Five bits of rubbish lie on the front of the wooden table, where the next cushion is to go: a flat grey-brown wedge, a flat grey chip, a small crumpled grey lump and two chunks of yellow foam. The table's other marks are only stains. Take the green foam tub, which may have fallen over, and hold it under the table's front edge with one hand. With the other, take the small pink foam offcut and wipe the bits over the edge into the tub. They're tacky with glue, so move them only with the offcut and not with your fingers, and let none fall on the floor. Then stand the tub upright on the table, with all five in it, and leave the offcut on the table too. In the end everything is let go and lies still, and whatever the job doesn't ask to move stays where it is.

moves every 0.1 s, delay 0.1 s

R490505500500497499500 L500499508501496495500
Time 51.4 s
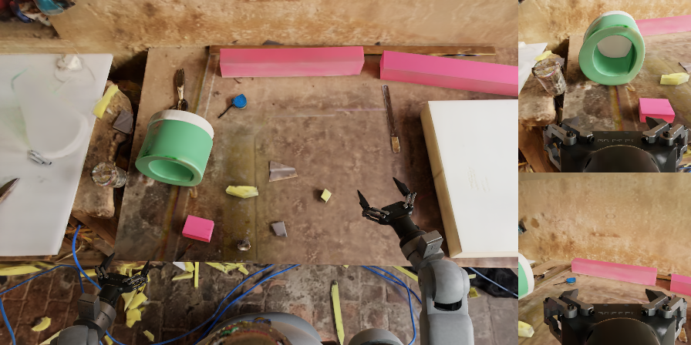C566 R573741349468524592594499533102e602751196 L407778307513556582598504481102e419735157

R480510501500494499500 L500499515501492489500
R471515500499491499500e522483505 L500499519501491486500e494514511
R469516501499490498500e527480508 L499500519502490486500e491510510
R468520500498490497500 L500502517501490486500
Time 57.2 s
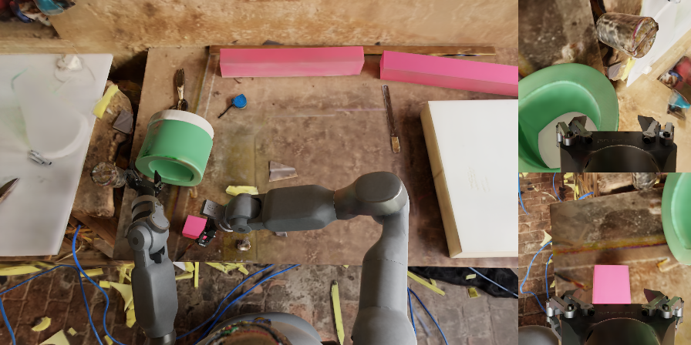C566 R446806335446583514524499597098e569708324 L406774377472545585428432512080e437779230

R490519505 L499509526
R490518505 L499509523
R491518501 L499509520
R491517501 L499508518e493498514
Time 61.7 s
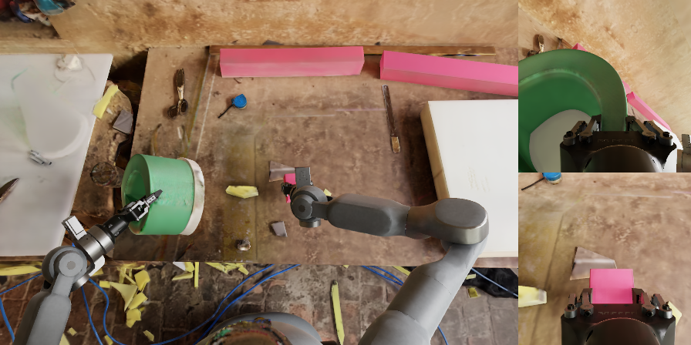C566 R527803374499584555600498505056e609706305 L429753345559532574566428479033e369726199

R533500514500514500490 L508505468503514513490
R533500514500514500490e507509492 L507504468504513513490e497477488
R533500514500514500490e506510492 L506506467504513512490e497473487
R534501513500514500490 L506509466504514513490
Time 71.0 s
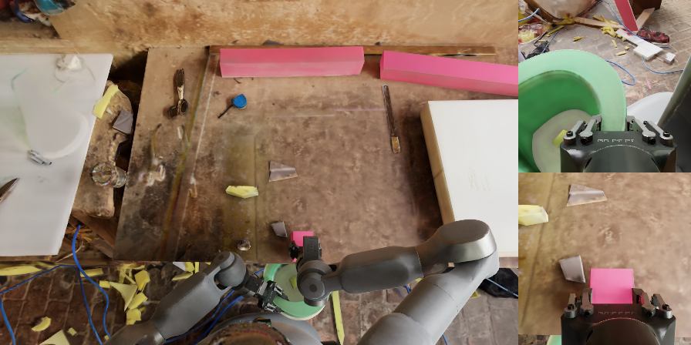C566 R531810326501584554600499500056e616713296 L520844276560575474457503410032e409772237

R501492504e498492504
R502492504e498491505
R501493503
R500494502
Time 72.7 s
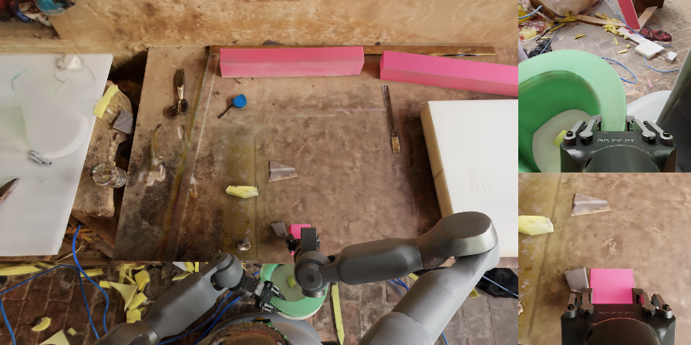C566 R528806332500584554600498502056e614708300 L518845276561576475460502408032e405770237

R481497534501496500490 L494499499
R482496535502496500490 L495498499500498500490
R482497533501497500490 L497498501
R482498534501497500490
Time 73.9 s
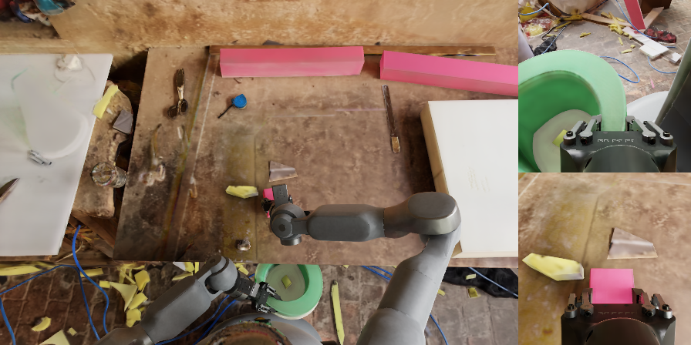C566 R508811364492583555599498517056e598711311 L515844276561576478464502407032e402769235

R503515488
R504507479
R504502471
R506502467e512510489
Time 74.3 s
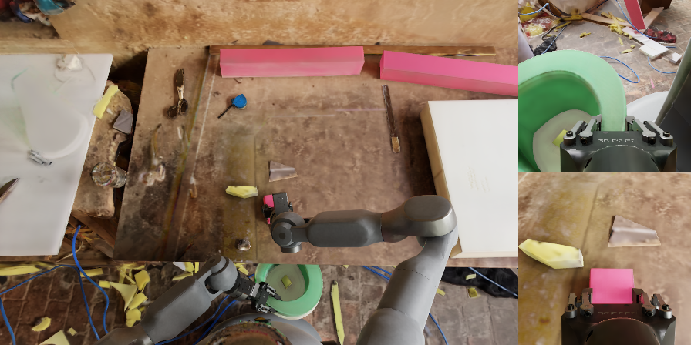C566 R509816358492583555599498516056e598715310 L515844276561576478464502407032e402769235

R506502465e513512487
R505501465
R505500466
R505502465
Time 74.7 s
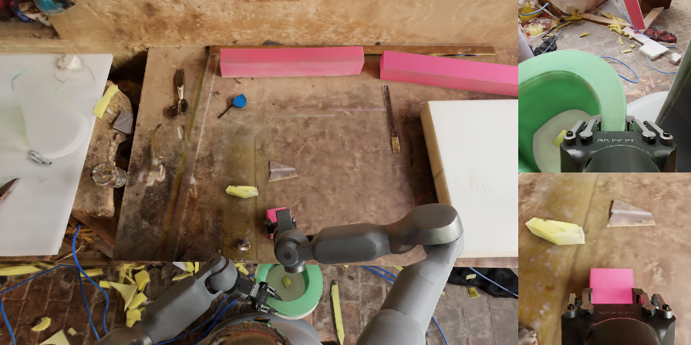C566 R511816346492583555599498516056e602718306 L515844276561576478464502407032e402769235

R506502466
R506502466
R506502469
R505502470e507509491
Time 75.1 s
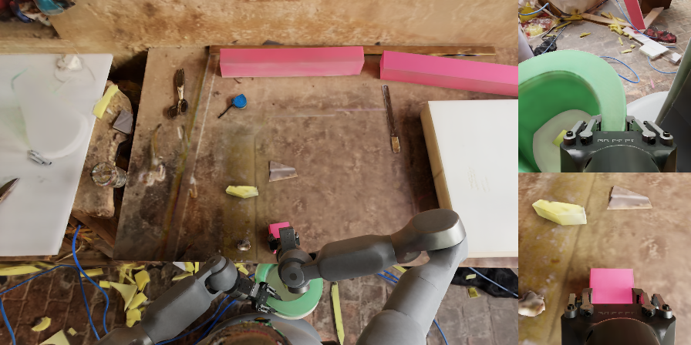C566 R513816333492583555599498516056e604720304 L515844276561576478464502407032e402769235

R505501474e506509491
R504501477
R503495489
R502489499
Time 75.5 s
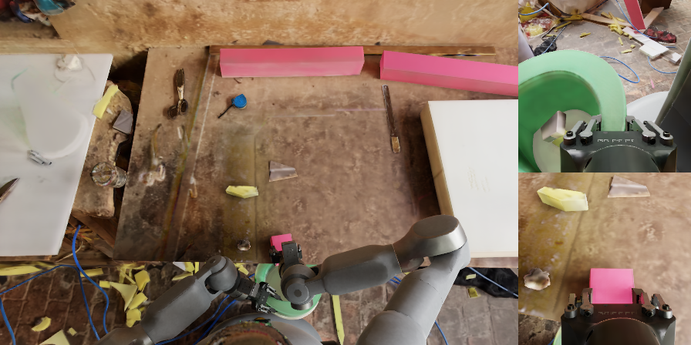C566 R515816324492583555599498517056e606723302 L515844276561576478464502407032e402769235

R501483506
R500483508
R500486507
R501489506
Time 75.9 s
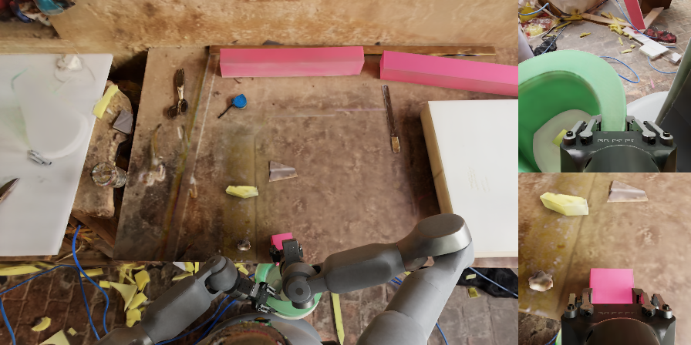C566 R515811324492584554599498517056e607720302 L515844276561576478464502407032e402769235

R501490505
R501492504e499489505
R500492504e499488506
R499493504
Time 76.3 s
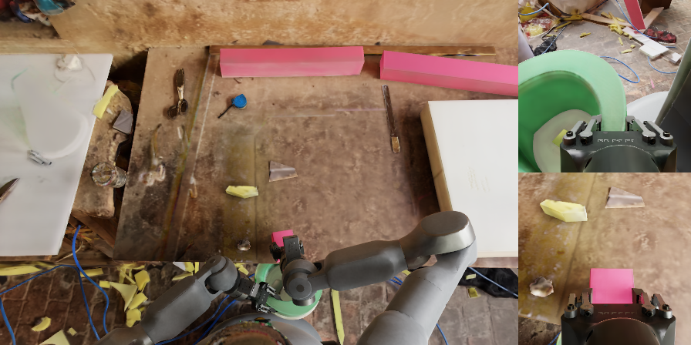C566 R515807326493584554599498516056e608717302 L515844276561576478464502407032e402769235

R499493503
R500495502
R500497502
R501499502e499495502
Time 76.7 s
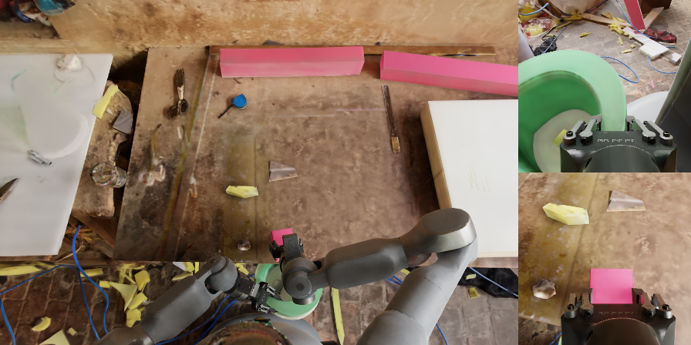C566 R515806326492584554599498517056e607715303 L515844276561576478464502407032e402769234

R501499502e499495503
hold
hold
hold
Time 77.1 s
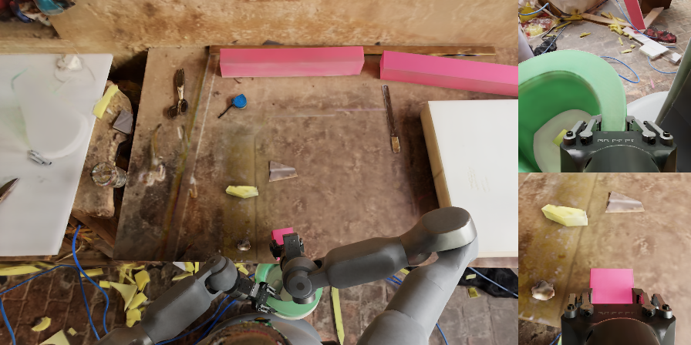C566 R515805327492583555599498516056e607714304 L515844276561576478464502407032e402769234

R500500511 L497500500
R501499522500502500490 L494500500
R503498534501504500490 L493501500
R503498537501504500490 L495500500
R503498539501505500490 L497500500
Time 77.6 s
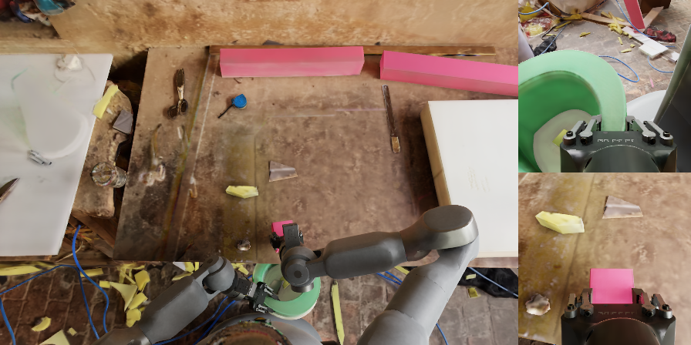C566 R516806335494584554599498514056e607713305 L513844276561576478464502407032e401768234

R502497539501505500490
R501497539501504500490
R502497539501504500490
R503498539501504500490
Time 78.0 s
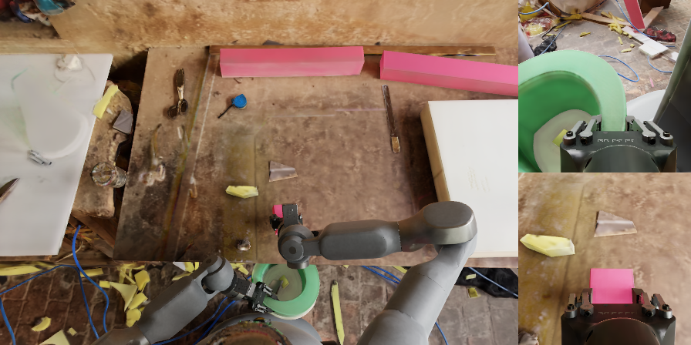C566 R516806349497584554600498508056e605711306 L513844276561576478464502407032e400768234

R502498538501504500490
R502498538501504500490
R502497538501504500490e494505503
R503497538501505500490e493506503
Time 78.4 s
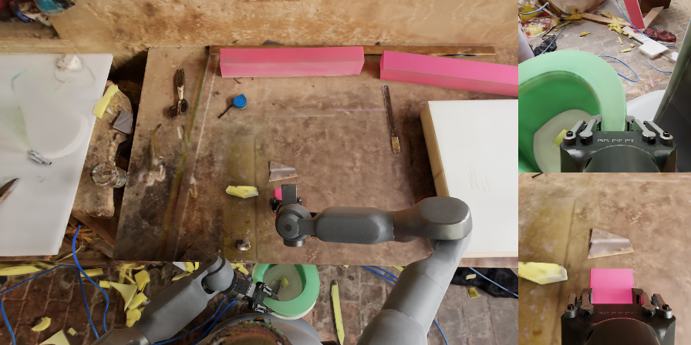C566 R517805363500584555600498503056e603710309 L513844276561576478464502407032e400768234

R503500536500505500490
R502500536500504500490
R503498538501504500490
R503497538501504500490
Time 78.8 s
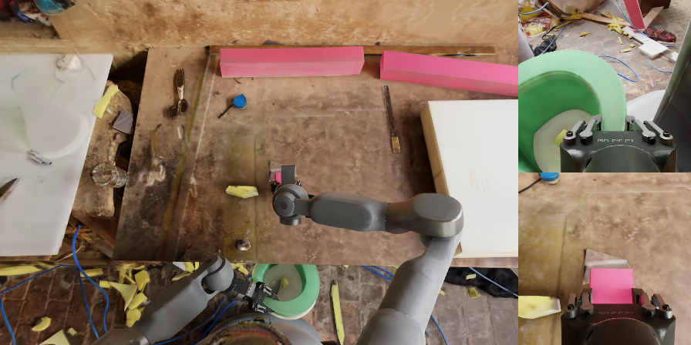C566 R518806377503584554600498498056e599712311 L513844276561576478464502407032e400768234

R503498538501504500490e488508505
R502497538501505500490e487510505
R502500536500505501490
R502500535500504501490
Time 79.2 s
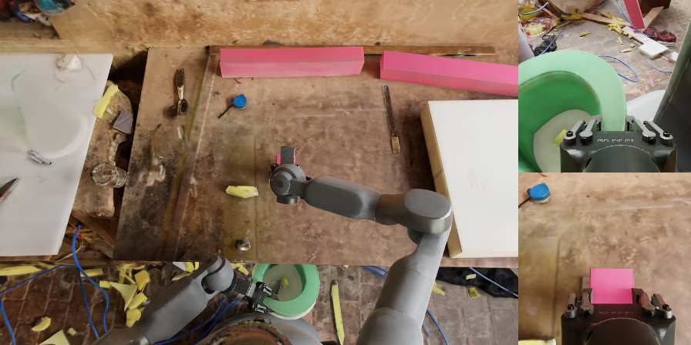C566 R518805392506584555600498493056e593714313 L513844276561576478464502407032e400768234

R505500536500505500490
R504498537500505500490
R503496538501504500490
R503499538501504500490e478509506
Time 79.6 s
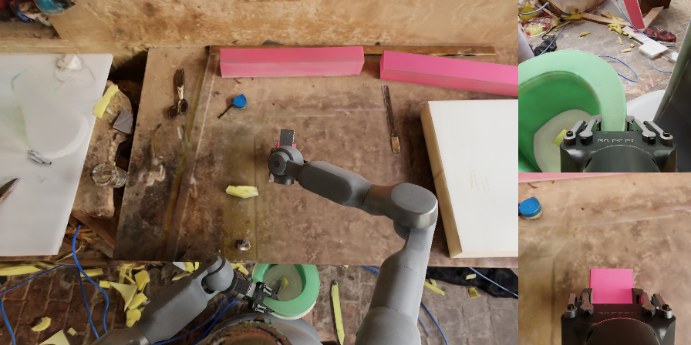C566 R519805406508584554599498487056e586715317 L513844276561576478464502407032e400768234

R503502536501505500490e476511506
R502517524500504500490
R502527514
R503530503
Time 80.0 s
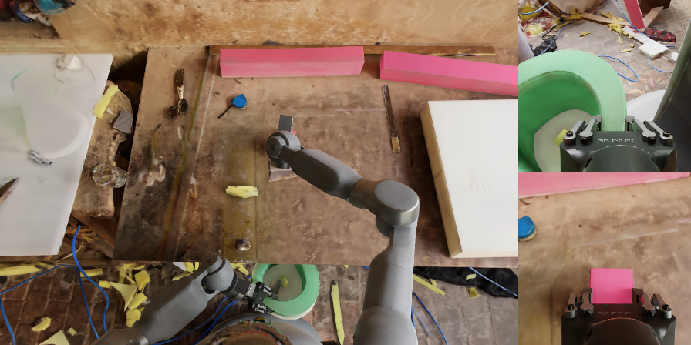C566 R519808418510583555599499483056e578718319 L513844276561576478464502407032e400768234

R503527497
R499515486
R496506476500499500490e513511492
R493502469499496500490e520510489
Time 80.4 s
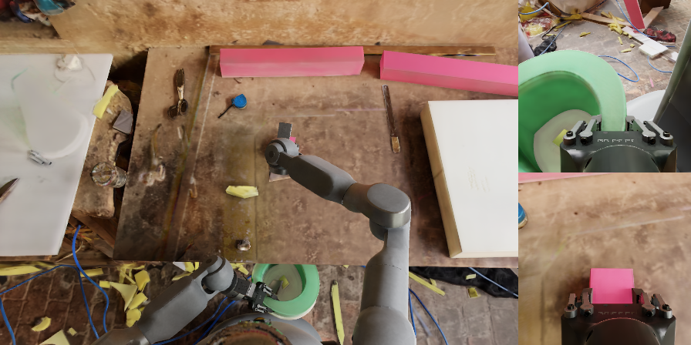C566 R519816416511583554598498483056e576722318 L513844276561576478464502407032e400768234

R492502465499496501490
R491501464500496501490
R492501462500496500490
R494502462499496500490
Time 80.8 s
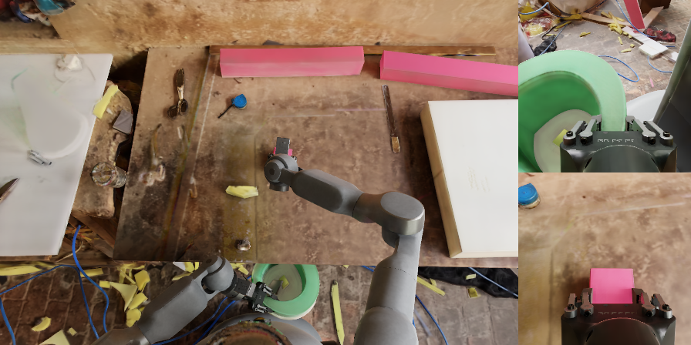C566 R516816402508583555599499488056e584725314 L513844276561576478464502407032e400768234

R494502462499496500490
R496501463500496500490e517511487
R495502462500496500490e516512486
R495502461499497501490
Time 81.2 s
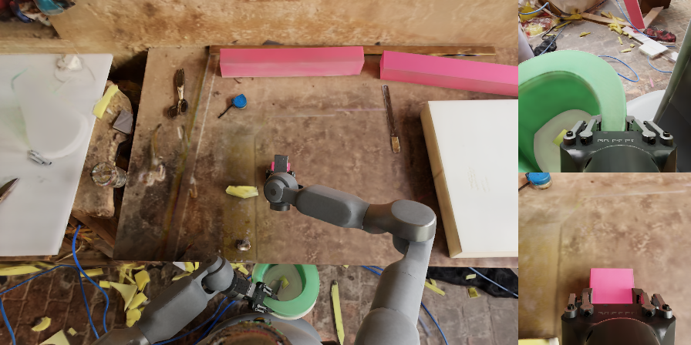C566 R514816388505583555600498493056e590727310 L513844276561576478464502407032e400768234

R495501463499496501490
R497501463499496500490
R498502462500496499490
R497501462500496500490e512508487
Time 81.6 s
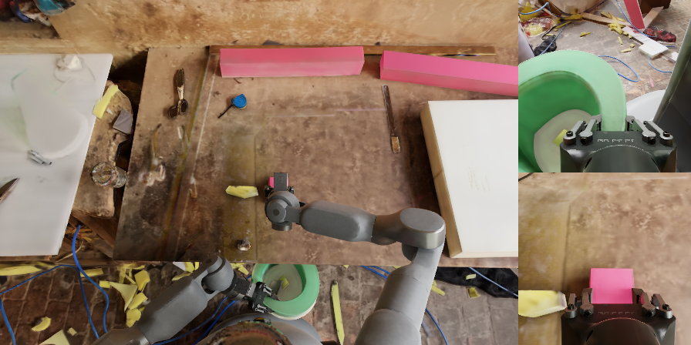C566 R512816374502583555600499498056e596729306 L513844276561576478464502407032e400768234

R499503461499496500490e513509486
R499501462499496500490
R499501462499496500490
R500502461499496500490
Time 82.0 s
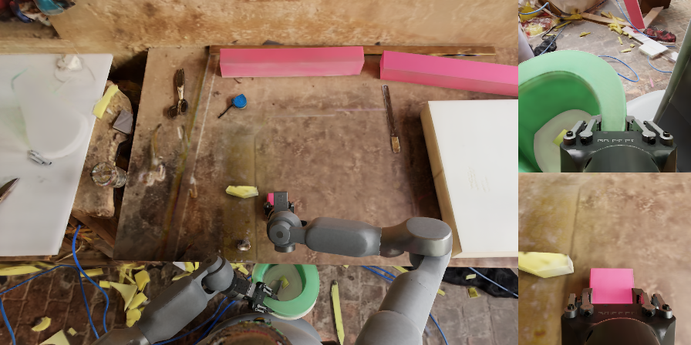C566 R511816359499583555600498504056e600731301 L513844276561576478464502407032e400768234

R501502461500496500490
R501501461500496500490
R502502461499497500490
R502502463499497500490
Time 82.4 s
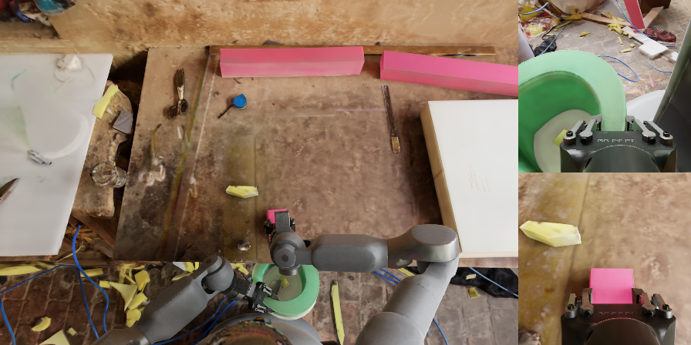C566 R511816344496583556600498509056e604732298 L513844276561576478464502407032e400768234

R502502463499496500490
R503502465499496500490
R504501467499497500490
R504501471e507506488
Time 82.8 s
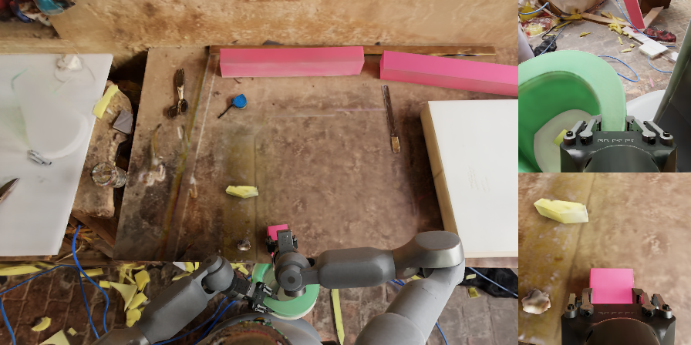C566 R512816331493583555599499514056e607733294 L513844276561576478464502407032e400768234

R503501473499498500490e506507489
R502495486
R502488499
R501483507
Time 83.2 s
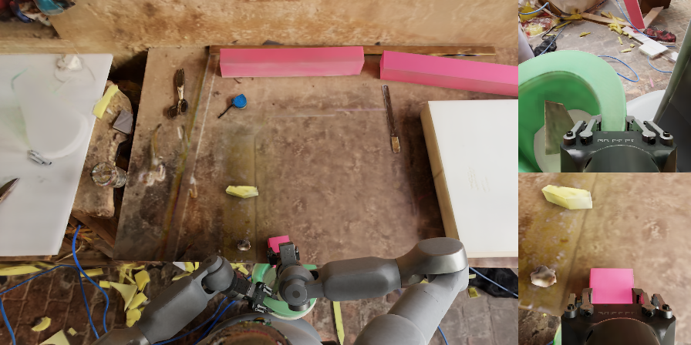C566 R512815323492584554599499517056e609734291 L513844276561576478464502407032e400768234

R501483508
R501486506
R501489505
R501491505
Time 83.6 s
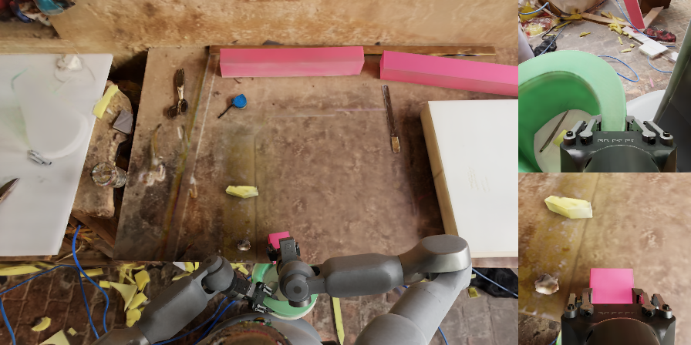C566 R512810325492584554599499517056e610732292 L513844276561576478464502407032e400768234

R502492504
R502492504
R501492504e499491507
R501492504e499490509
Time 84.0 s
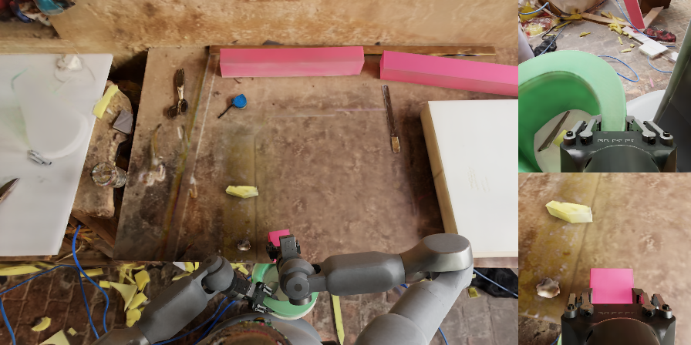C566 R513807326492584554599499517056e610731293 L513844276561576478464502407032e400768234

R501495503
R500498501
hold
hold
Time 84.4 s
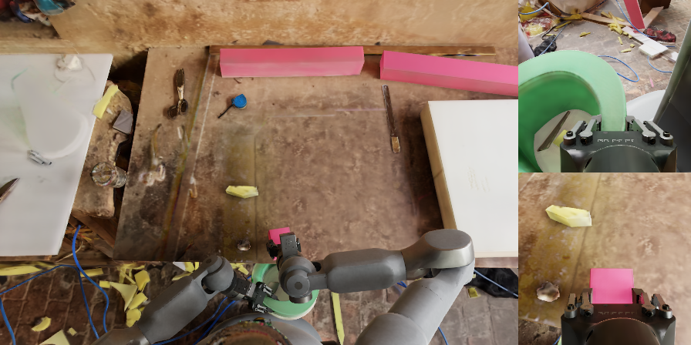C566 R513805327492584554599499516056e610728295 L513844276561576478464502407032e400768233

hold
R492500504500498499490 L494500500500497500490
R483500509500496499490 L487500500500494500490
R476499515501494500490 L483500499500493500490
R473498518501494501490 L484499500500493499490
R472498518500494500490 L484499500500493500490
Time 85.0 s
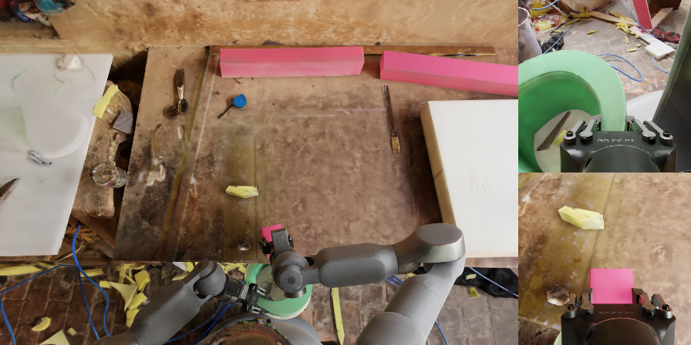C566 R505806330489584553597498523056e605729299 L507845275563576483471502404032e396766229

R471497518501494500490 L484499500500493500490
R471497519501494501490 L486498500500494500490
R472499517500493500490 L485499500501494500490
R473498519501494500490 L488498500501494500490
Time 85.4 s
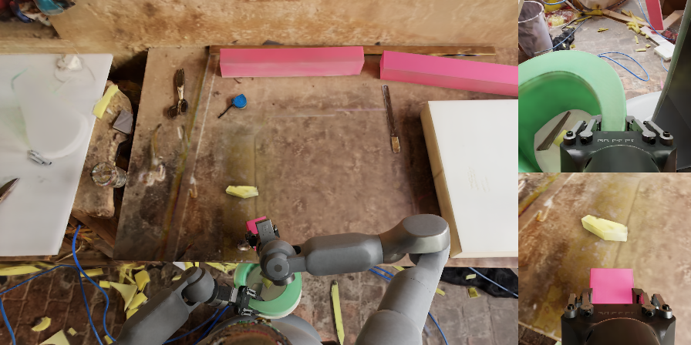C566 R494805336483584552594498533056e598729305 L501845275564576489481502402032e391762222

R472498519501494501490 L489499498500495500490
R472498518500494500490 L492498500500496499490
R472498519500494500490 L492500501500497500490
R471501518501494501490 L494500501500497500490
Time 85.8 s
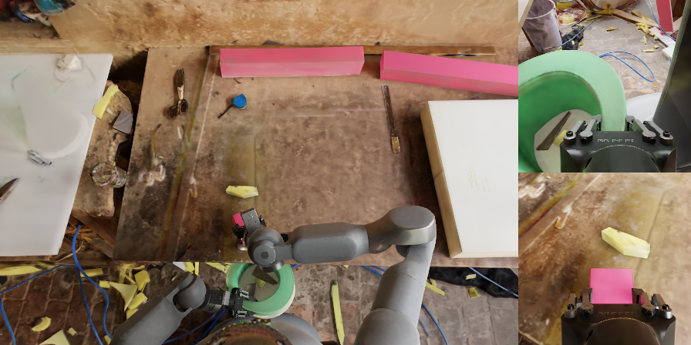C566 R482805342478584550591499542056e590729309 L496845275565576493487502401032e388759218

R474505517501494500490 L495499501
R483516510500496500490 L496499500
R492526506500498500490
R500530499
